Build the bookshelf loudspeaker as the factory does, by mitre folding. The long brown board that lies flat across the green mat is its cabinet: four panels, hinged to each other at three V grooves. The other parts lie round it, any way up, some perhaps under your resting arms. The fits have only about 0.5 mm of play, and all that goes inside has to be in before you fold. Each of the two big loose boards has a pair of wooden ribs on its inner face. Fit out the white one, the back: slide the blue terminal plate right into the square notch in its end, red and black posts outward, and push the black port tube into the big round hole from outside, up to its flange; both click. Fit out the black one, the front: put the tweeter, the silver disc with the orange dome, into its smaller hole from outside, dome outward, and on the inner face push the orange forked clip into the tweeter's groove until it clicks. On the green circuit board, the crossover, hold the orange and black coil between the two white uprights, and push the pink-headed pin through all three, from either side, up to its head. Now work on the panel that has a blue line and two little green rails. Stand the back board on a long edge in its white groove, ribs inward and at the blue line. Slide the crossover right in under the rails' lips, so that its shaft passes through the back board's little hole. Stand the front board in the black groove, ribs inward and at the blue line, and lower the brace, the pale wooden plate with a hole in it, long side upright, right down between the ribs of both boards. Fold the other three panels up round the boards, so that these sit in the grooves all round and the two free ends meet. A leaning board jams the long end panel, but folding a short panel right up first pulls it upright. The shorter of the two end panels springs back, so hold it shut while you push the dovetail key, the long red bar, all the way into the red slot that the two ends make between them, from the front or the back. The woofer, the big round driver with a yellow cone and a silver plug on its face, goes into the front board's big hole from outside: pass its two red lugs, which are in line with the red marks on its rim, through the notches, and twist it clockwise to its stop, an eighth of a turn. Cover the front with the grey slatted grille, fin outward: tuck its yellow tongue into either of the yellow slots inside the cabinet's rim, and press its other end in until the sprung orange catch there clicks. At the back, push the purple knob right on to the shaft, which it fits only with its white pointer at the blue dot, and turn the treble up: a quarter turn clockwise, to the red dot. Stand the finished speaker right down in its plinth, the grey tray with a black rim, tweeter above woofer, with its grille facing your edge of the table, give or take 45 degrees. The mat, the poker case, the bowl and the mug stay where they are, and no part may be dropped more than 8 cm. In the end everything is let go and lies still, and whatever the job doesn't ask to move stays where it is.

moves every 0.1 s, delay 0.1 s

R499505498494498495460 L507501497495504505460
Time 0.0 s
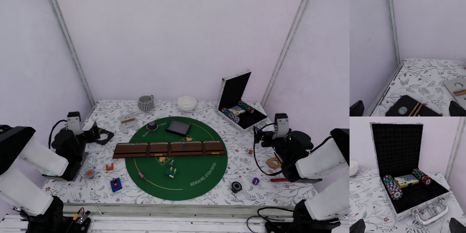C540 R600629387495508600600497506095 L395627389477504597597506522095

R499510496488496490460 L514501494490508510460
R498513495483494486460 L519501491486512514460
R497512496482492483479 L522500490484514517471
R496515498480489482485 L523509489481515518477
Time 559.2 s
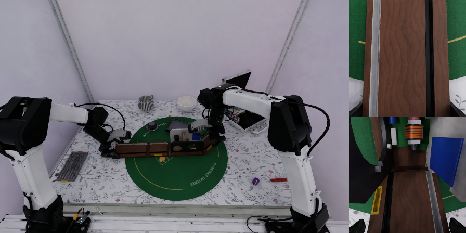C540 R542644383499600503496496600095 L433663377549587502505499400086

R513469488496501508500
R522470479494501513500
R531481469493501517500
R534493464492500520500
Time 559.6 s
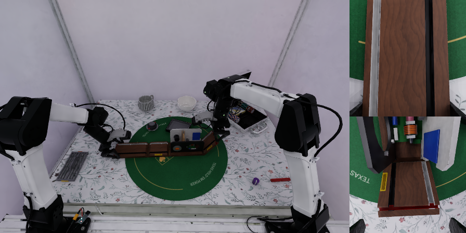C540 R548634379490600502501498600095 L433663377549587502505499400086

R522504470493498519500
R514511478495497522500
R510514481496497525500
R511517481496497528500
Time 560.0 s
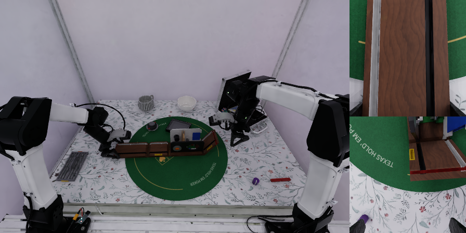C540 R558634369475597495503506600095 L433663377549587502505499400086

R512513483498498531500
R504511490500497532500
R499511492501496533500
R493512497502496533500
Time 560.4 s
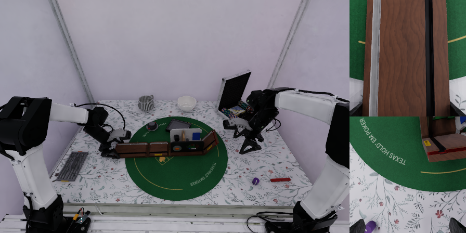C540 R565638364452587493505511599095 L433663377549587502505499400086

R490513500502496534500
R486514505503496534500
R482516509503497534500
R478521513503497534500
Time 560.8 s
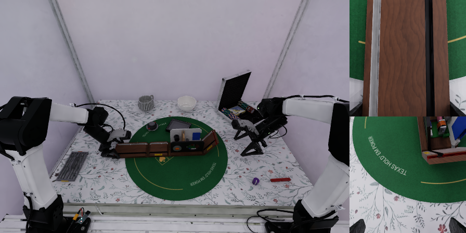C540 R565640364433574494502510600095 L433663377549587502505499400086

R476522517503498534500
R470521523505499535500
R468521526505499534500
R474515520505499527500
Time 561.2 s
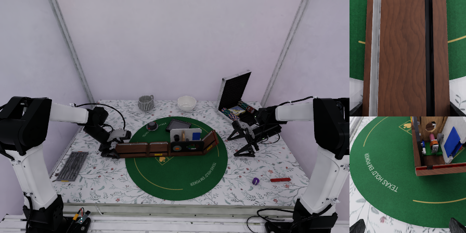C540 R560646370416554495499508600095 L433663377549587502505499400086

R476512518504500524500
R475507517505499521500
R474507516504499520500
R476511512501498518500
